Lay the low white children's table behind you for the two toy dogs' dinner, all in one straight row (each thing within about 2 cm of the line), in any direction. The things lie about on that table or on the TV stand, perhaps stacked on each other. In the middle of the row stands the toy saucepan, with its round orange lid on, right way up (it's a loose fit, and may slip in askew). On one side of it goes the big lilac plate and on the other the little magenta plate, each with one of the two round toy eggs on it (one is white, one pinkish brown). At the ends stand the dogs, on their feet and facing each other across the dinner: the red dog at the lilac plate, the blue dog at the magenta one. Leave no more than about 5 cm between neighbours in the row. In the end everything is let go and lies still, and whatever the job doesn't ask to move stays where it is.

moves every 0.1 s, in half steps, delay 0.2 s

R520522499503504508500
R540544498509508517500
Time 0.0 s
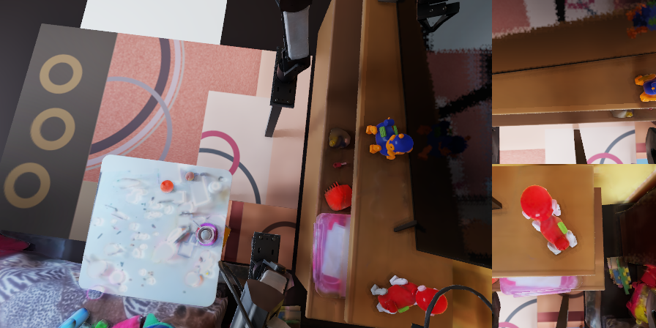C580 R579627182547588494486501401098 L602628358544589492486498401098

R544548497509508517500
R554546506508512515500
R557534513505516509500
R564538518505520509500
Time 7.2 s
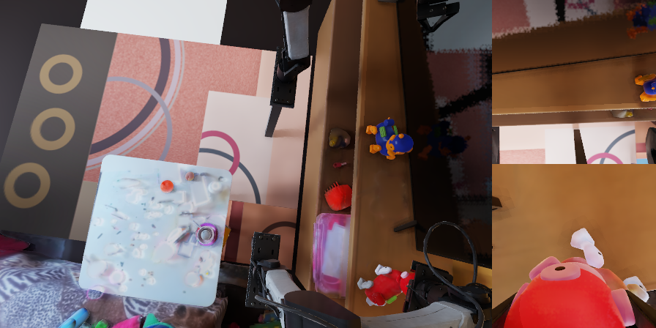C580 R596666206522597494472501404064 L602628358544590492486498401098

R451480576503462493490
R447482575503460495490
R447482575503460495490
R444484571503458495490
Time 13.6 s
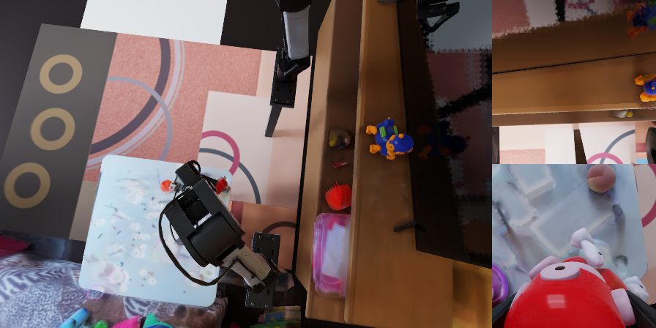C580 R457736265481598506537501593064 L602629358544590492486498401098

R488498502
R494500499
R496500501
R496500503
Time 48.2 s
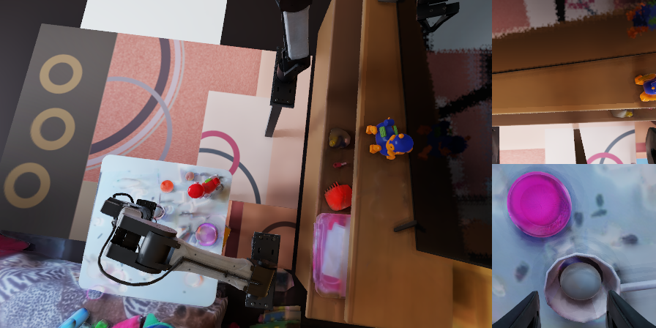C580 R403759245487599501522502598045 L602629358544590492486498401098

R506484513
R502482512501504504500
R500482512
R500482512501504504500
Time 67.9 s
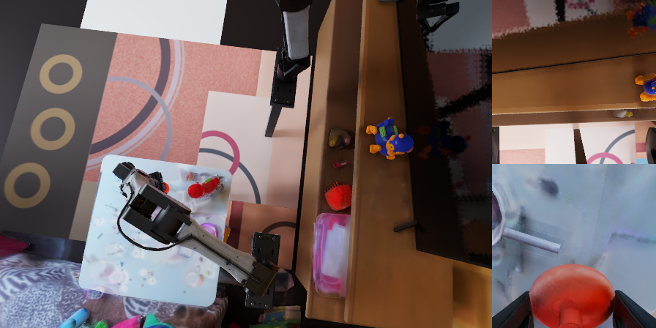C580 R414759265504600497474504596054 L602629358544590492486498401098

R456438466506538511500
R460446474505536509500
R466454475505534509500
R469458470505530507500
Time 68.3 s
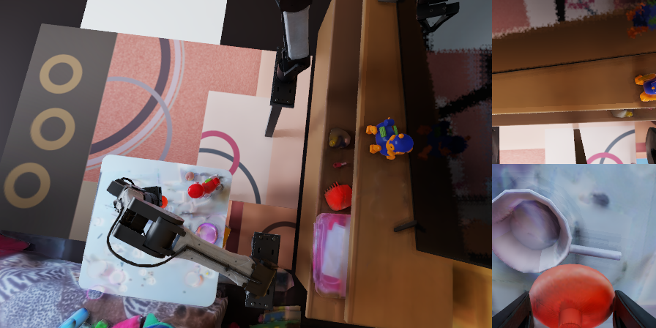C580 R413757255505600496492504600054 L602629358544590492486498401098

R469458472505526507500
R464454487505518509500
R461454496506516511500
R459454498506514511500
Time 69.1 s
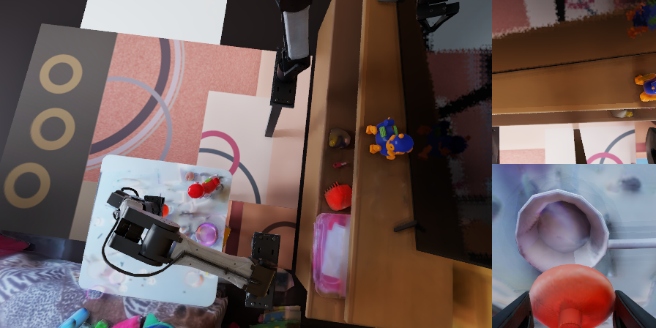C580 R414760247506600496510504599054 L602629358544590492486498401098

R461460498505508509500
R464460502505506509500
R464460506504504510500
R467460507504502510500
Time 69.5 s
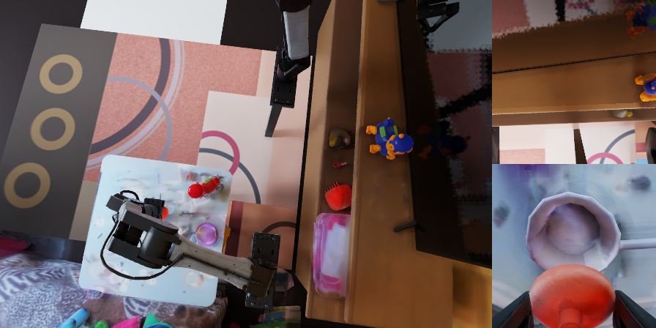C580 R414760245506600496514503599054 L602629358544590492486498401098

R467460507504502510500
R467460507504502510500
R469462507504502510500
R474470504503500508500
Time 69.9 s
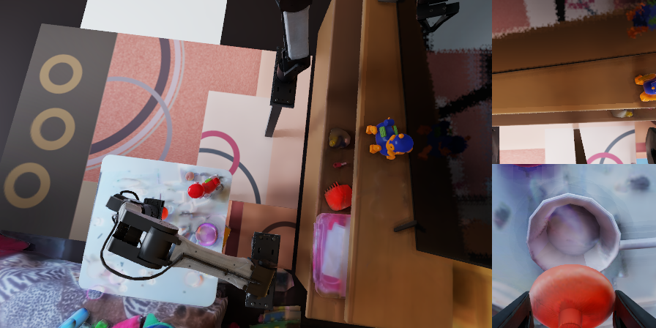C580 R413759245505600496515503599054 L602629358544590492486498401098

R484484500
R496496499
hold
hold
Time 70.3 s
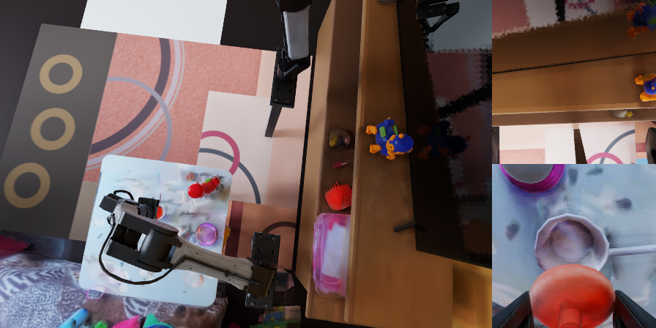C580 R409755246502600498515502599054 L602629358544590492486498401098

hold
R502520498499500496500
R503534495
R503546495499500494500
R519556489496500490500
R521560489496500490500
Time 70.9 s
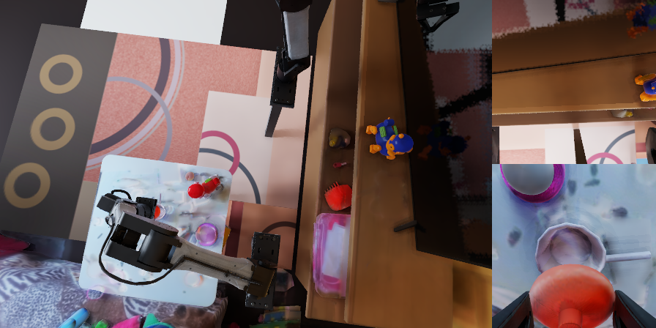C580 R406754247499600499515501599054 L602629358544590492486498401098

R515554492497500492500
R511546494499500494500
R513546494499500494500
R519550491497500492500
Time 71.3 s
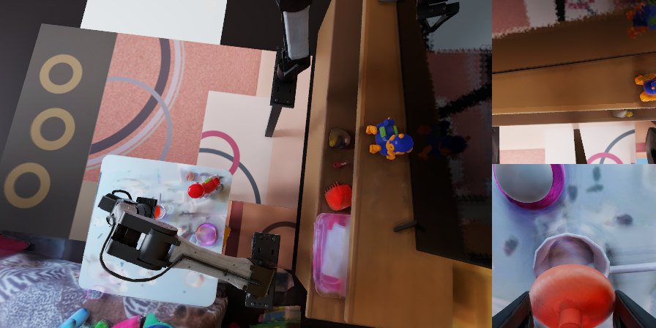C580 R406757247500600498515502599054 L602629358544590492486498401098

R521550491497500492500
R517546493499500494500
R510540496
R508536497
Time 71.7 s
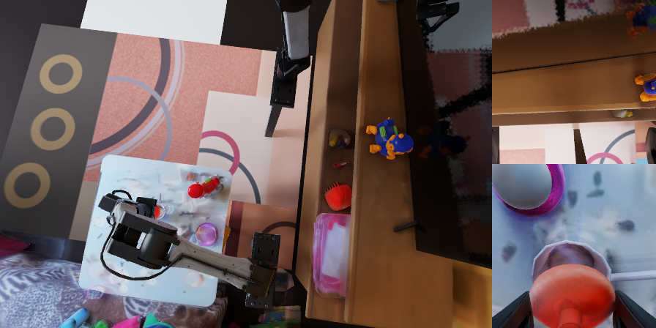C580 R406759247501600498515502599054 L602629358544590492486498401098

R513536494
R521538491497500494500
R523538490497500492500
R523538490497500492500
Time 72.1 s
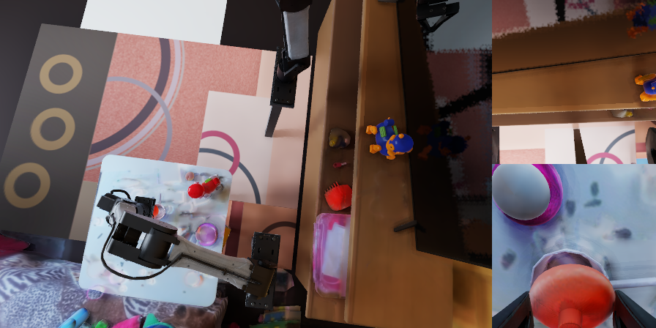C580 R404759247499600499515501599054 L602629358544590492486498401098

R523538490497500492500
R521532493499500494500
R512518496
R502506500500500500514
R502502500500498500514
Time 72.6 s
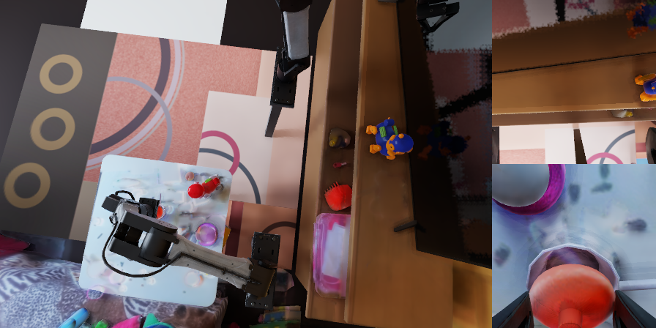C580 R407764246502600498515502599054 L602629358544590492486498401098

R502502500500498500508
hold
hold
hold
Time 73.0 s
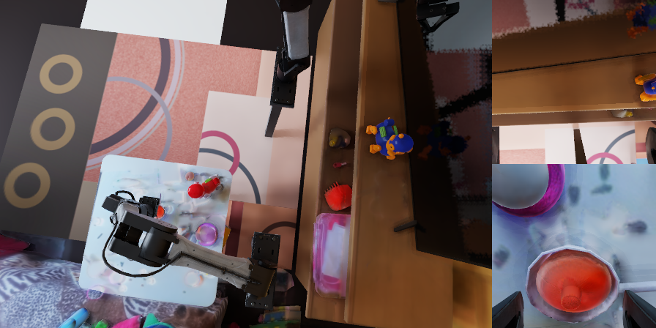C580 R407764246502600498515502599067 L602629358544590492486498401098

R504502499
R504502499
R504502499
R504502499
R504502499
R504502499
R504502499
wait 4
R492480503502502502500
R483460507503502506500
R477436510503502508500
R468410513506502511500
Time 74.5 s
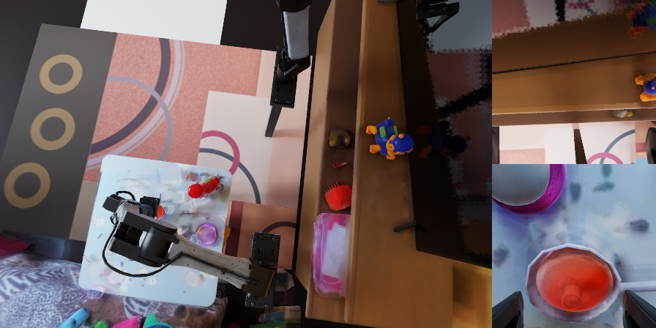C580 R408764246503600497514502599067 L602629358544590492486498401098

R486412504506504511500
R509426495504508510500
R511448494503508506500
R526470486502510502532
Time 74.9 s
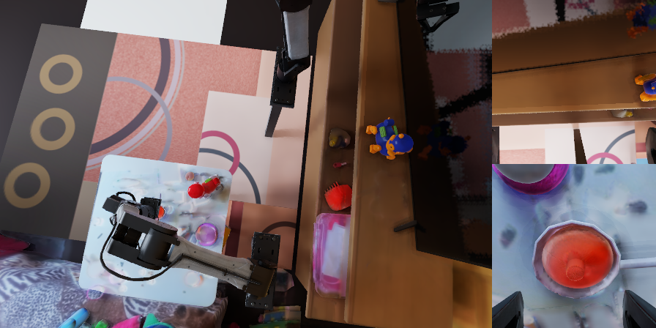C580 R411758244502600498515502599067 L602629358544590492486498401098

R532474483503512504532
R519468489503510506515
R519466489503512506500
R521468489505512507500
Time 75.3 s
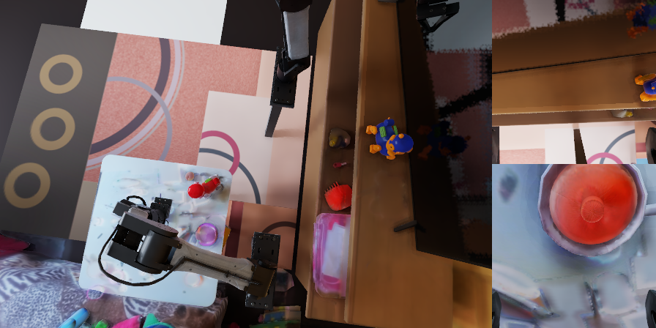C580 R422761240508600495518503598097 L602629358544590492486498401098

R511466492505510505500
R519470489503512504500
R522474486505512505500
R511470492505512507500
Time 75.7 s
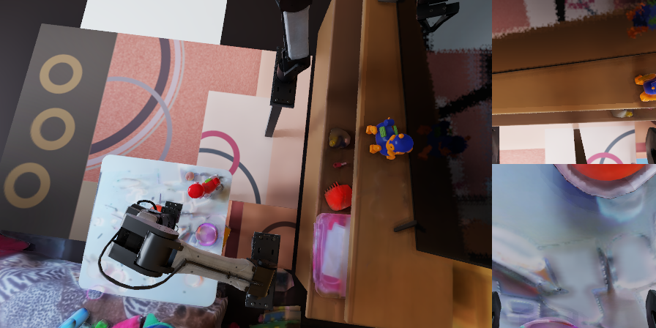C580 R430761236509599495521503598097 L602629358544590492486498401098

R517474489505512505500
R522476488505512505500
R511474492505510505500
R519478489503512504500
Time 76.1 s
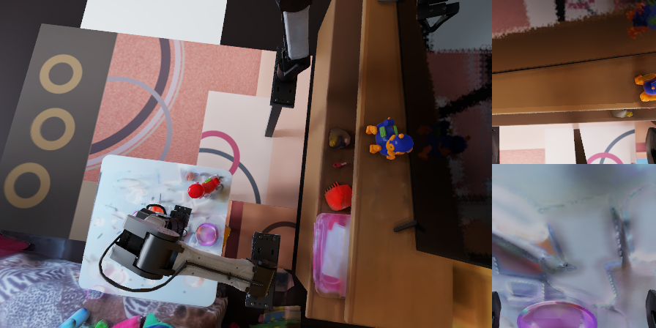C580 R440762232511599494525503597097 L602629358544590492486498401098

R522482488505512505500
R513478492505512505500
R521482489503512504500
R522484486505512505500
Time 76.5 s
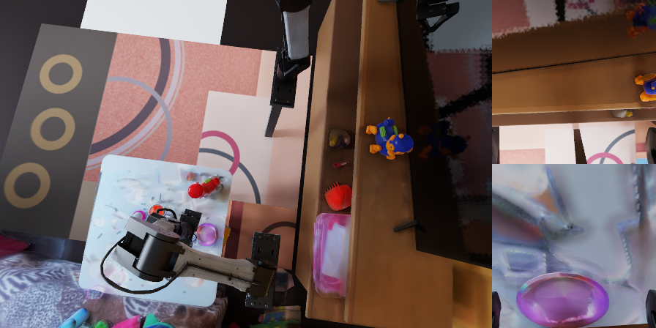C580 R450763228515599493528503596097 L602629358544590492486498401098

R515482490503510506500
R522486486503512504500
R521490489503512506500
R522492486503512504500
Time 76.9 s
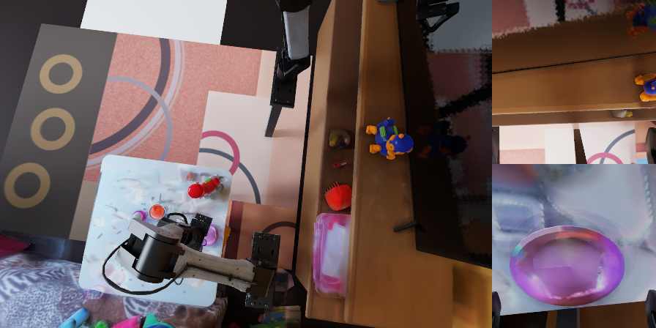C580 R458764225516598492532502595097 L602629358544590492486498401098

R520494487502510502500
R513498490502510502500
R515500490500508500500
R515502490500508500500
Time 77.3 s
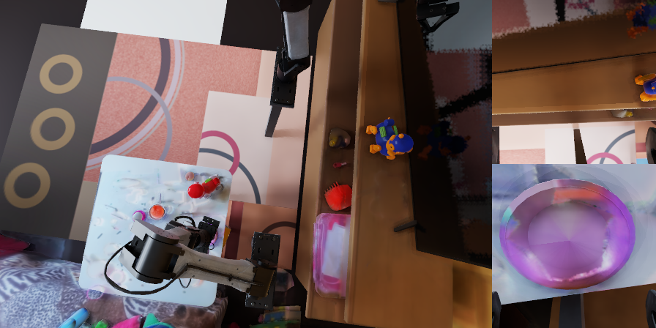C580 R464764222516598492535502594097 L602629358544590492486498401098

R515504490500508498500
R517502489500506498500
R511502492500506500500
R505502495
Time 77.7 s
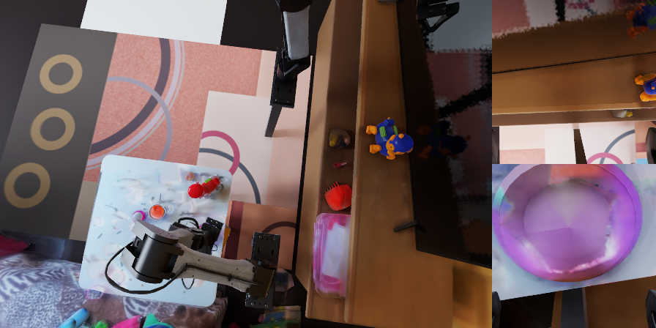C580 R467765220517598492536501593097 L602629358544590492486498401098

R501506494500508502500
R499508494503508506500
R499508494503508506500
R501502496500506502500
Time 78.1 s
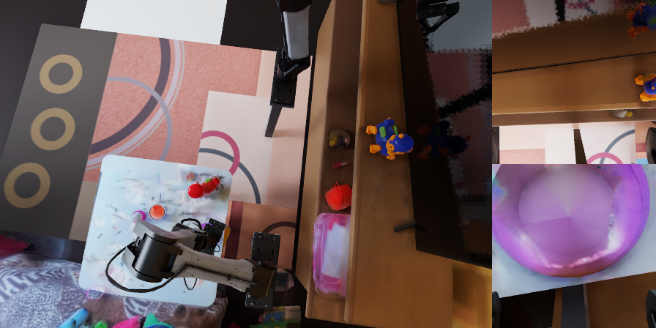C580 R468766220515599493537501593097 L602629358544590492486498401098

R500500498500506500500
R494498499
R494498499
R494498499
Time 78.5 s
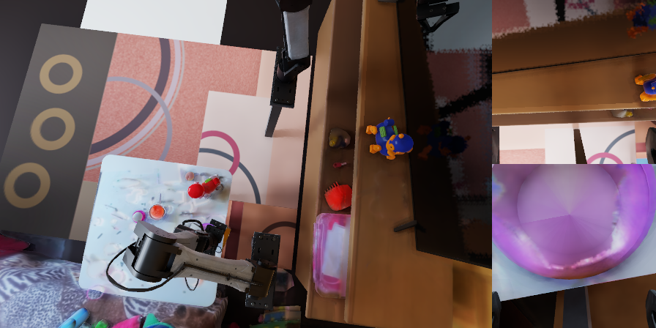C580 R469767219515599493538501593097 L602629358544590492486498401098

R494498499
R494498499
R494498501
R494498501
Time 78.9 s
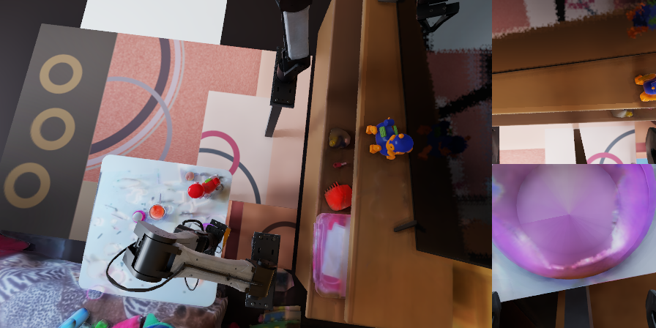C580 R469767219515599493539501592097 L602629358544590492486498401098

R494498501
R494498503
R494498503
R496498503
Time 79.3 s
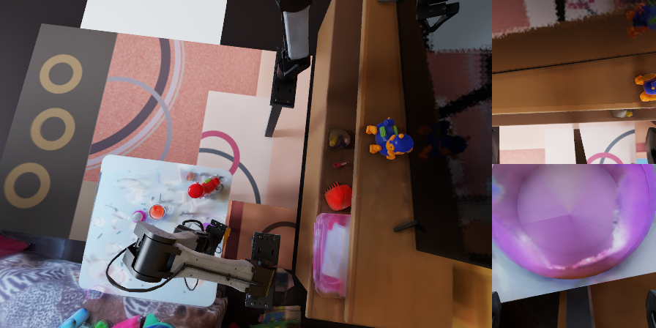C580 R469767219515599492540501592097 L602629358544590492486498401098

R506514497500500498500
R515528492497500494500
R507532495498500498500
R490528502500500502500
R484518504
R488512504
R504510499
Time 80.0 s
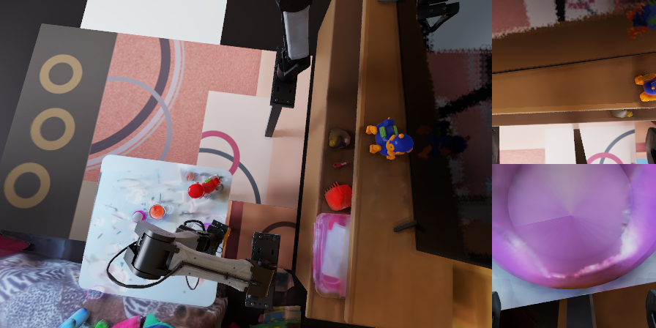C580 R468770219515599492540501592097 L602629358544590492486498401098

R508508497
R496506503
R485506506
R472502513
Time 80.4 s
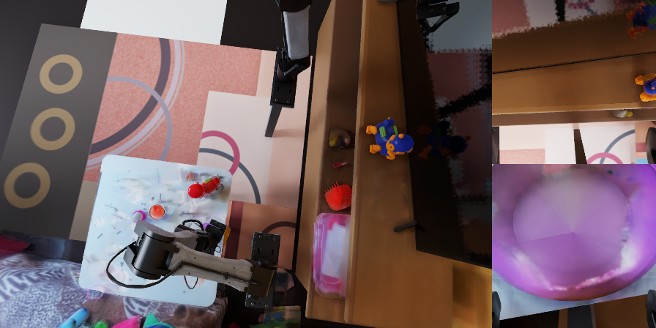C580 R467771219514599492540501592097 L602629358544590492486498401098

R472500515
R478498512
R478496512
R480496513
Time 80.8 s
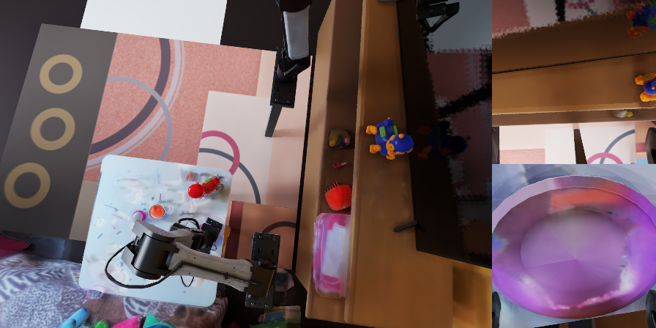C580 R463771221514599492540501592097 L602629358544590492486498401098

R476494514
R478494514
R478494514
R478496514
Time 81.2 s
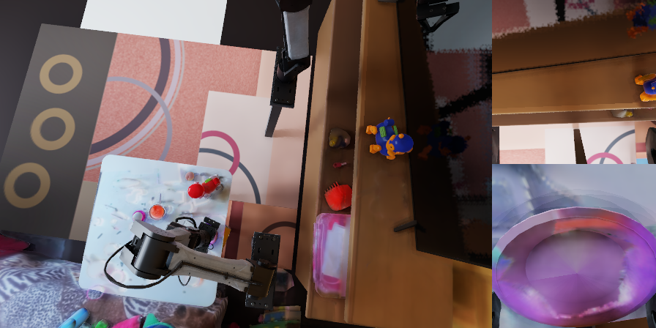C580 R461771221515598492540501592097 L602629358544590492486498401098

R482498513
R487500510
R495500507
R497500507
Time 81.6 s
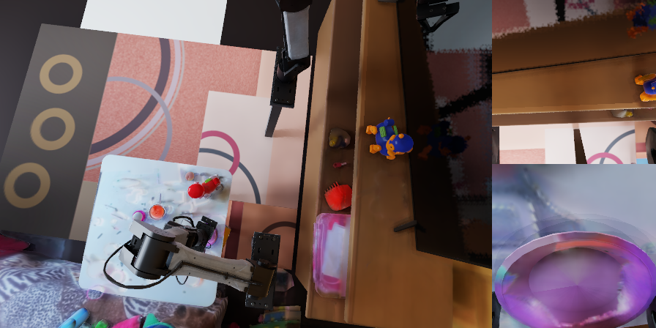C580 R459771222515599492540501592097 L602629358544590492486498401098

R497498507
R497498507
R497500507
R497500507
R497498505
R501498504
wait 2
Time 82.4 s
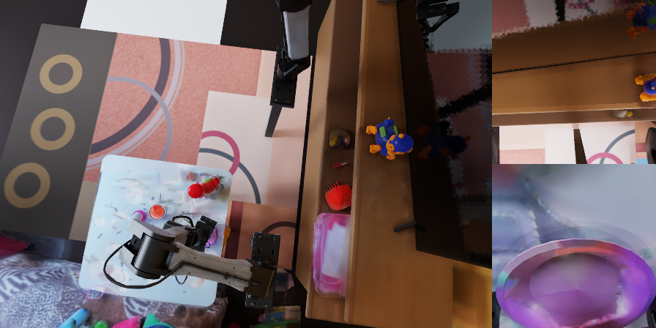C580 R458771222514599492540501592097 L602629358544590492486498401098

hold
hold
hold
R498500500500500502495
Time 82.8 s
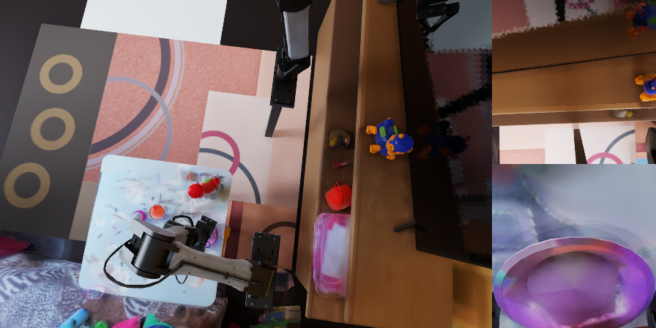C580 R459771222515599492540502592097 L602629358544590492486498401098

R498500500500500502495
R498500500500500500492
R500498500500500500492
R498500500500500502492
R498500500500500502492
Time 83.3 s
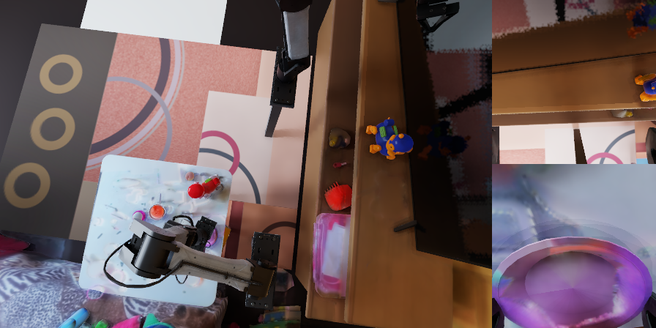C580 R459771222515599492540502592091 L602629358544590492486498401098

R502498500500500500495
R502498500500500500506
R475462510503500508500
R450426518506500515500
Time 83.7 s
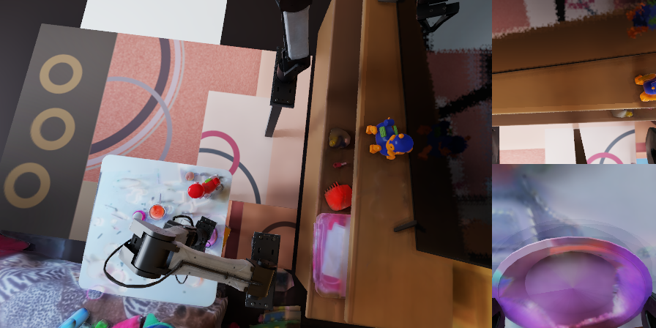C580 R459771223515599492540502592090 L602629358544590492486498401098

R452408518506500515500
R471414511503500508500
R501440504497496494500
R509460505496494486500
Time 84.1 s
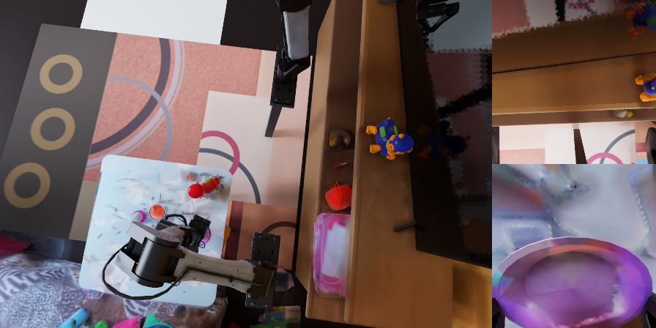C580 R452758225508600494540502592090 L602629358544590492486498401098

R483476519496490490500
R450484532497486496500
R426494546500484502500
R426504548500482502500
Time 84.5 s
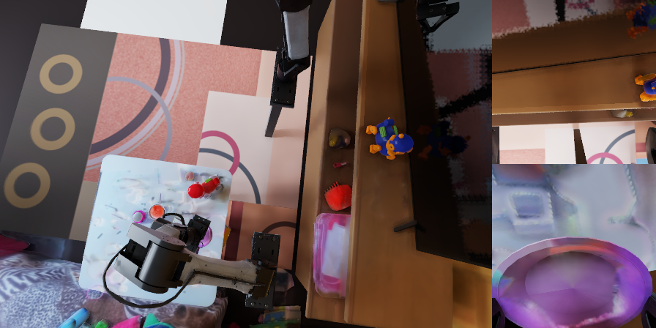C580 R453753226517598491537502593090 L602629358544590492486498401098

R435516549500482500500
R449526546499480496500
R451528548499478494500
R449526552499476496500
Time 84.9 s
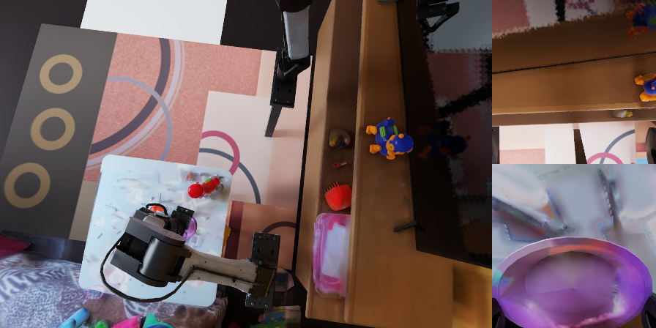C580 R439753234515599492529503596090 L602629358544590492486498401098

R449522561502472498500
R454518566502470498500
R473518547502476498500
R498526549499468496500
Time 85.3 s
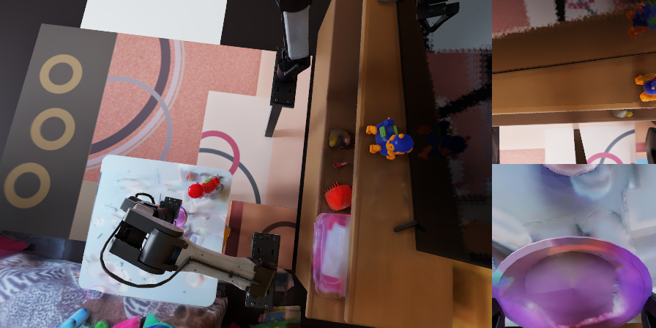C580 R429754244516599494518503598090 L602629358544590492486498401098

R520536552497458492500
R533556545496458490500
R537566533496462490500
R535566517496468490500
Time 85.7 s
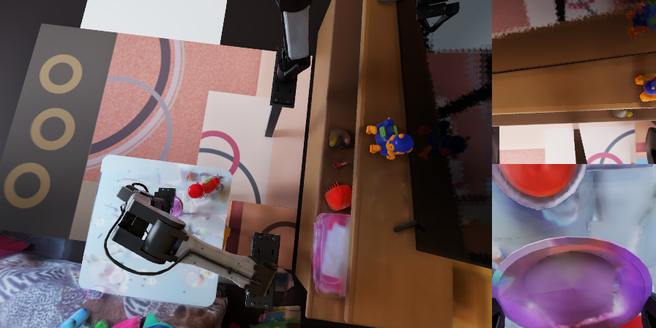C580 R428756253516599496503503600090 L602629358544590492486498401098

R522552509497476494500
R504544510500486498500
R492540511502492502500
R489540510503494504500
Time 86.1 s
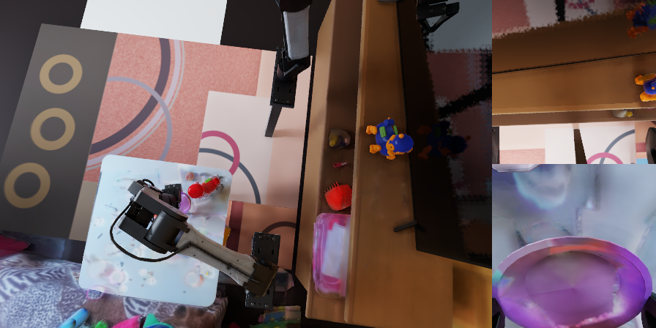C580 R433763255520598496491506599090 L602629358544590492486498401098

R500534502
R504534499
R500534502
R500536502502500500500
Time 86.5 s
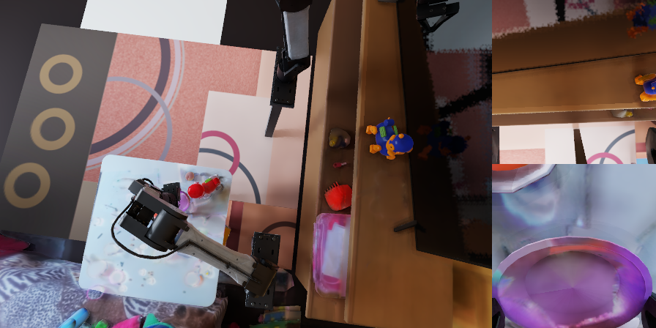C580 R431765256518598498489504599090 L602629358544590492486498401098

R498532502
R497528505502500500500
R497526505
R500524502
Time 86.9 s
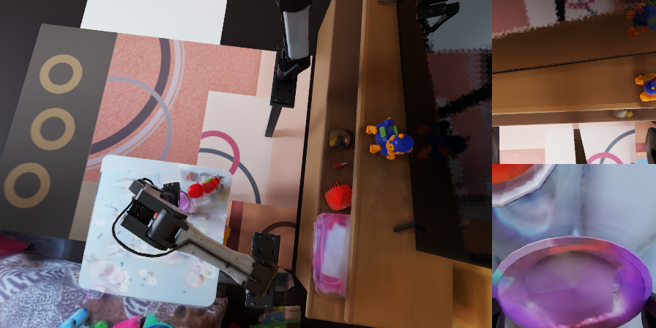C580 R430767257516599498488504599090 L602629358544590492486498401098

R504522499
R508522497
R508522497
R508522497
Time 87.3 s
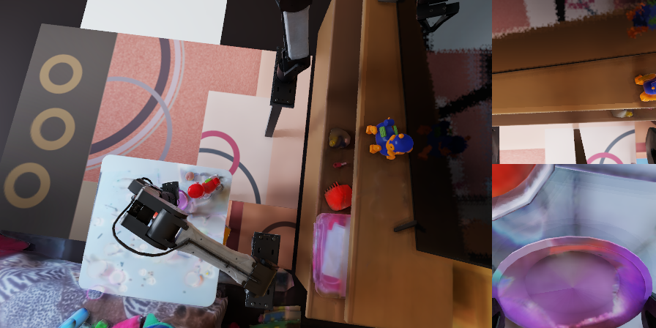C580 R429768258516599499488503599090 L602629358544590492486498401098

R508518497
R504510499502500500514
R496502503502500502508
R498500500500500502506
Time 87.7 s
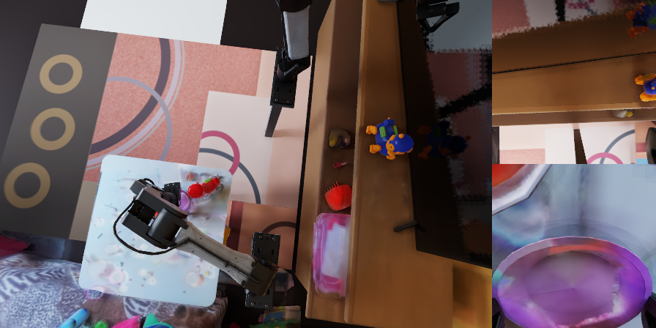C580 R430770257517598499488503599093 L602629358544590492486498401098

hold
hold
hold
hold
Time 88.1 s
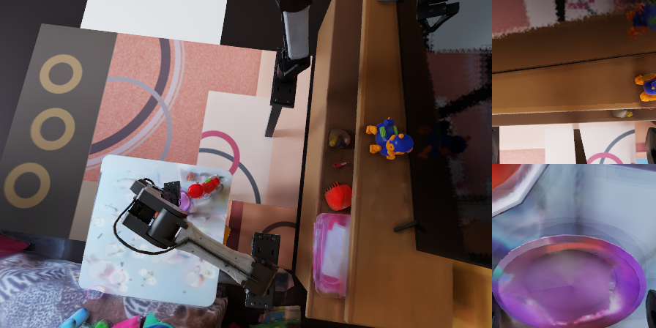C580 R429771258516599500488502599097 L602629358544590492486498401098

hold
hold
hold
hold
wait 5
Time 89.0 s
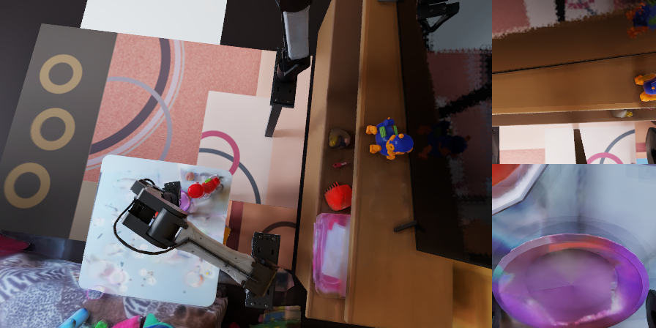C580 R430771257517599499488503599097 L602629358544590492486498401098

R498496502
hold
R498496502
R489480506502500502500
R479460511505500505500
R472438516505500507500
R463418520506500511500
R471416519505504507500
R492424511500508502500
R513448518497522496500
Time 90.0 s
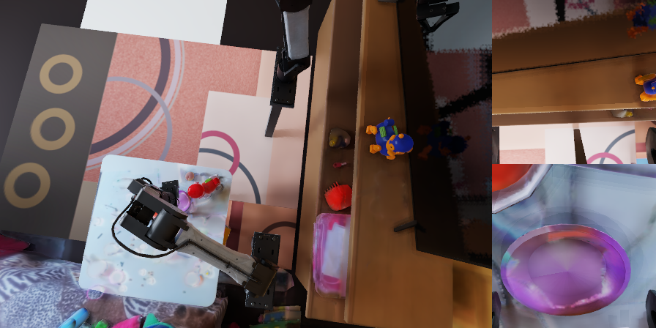C580 R427763259514599501488501599097 L602629358544590492486498401098

R523464529497536494500
R517474546500548498500
R501476559503554504500
R492482564505554505500
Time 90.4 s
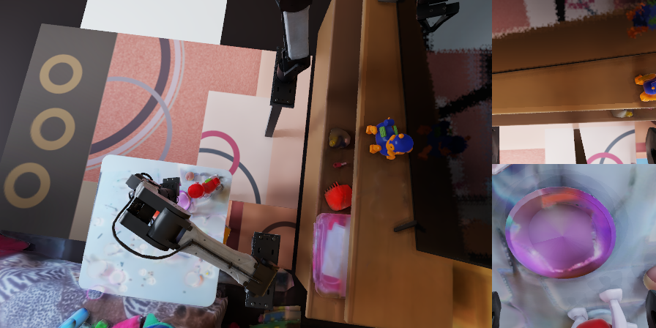C580 R434758261520598496501504600097 L602629358544590492486498401098

R497490557503556504500
R506502550500556502500
R515516544498556500500
R514520522496540499500
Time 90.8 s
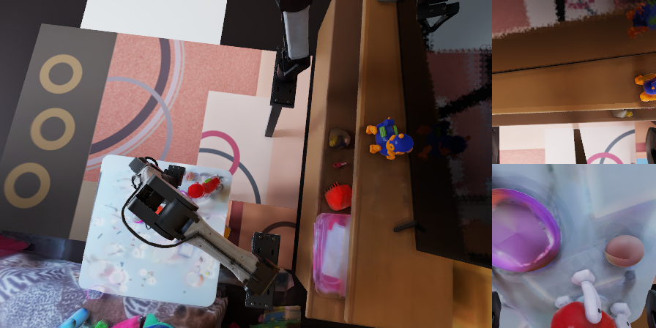C580 R434754273516599495527500596097 L602629358544590492486498401098

R513522518496536499500
R510522515494534499500
R507522517496534501500
R510520513496528499500
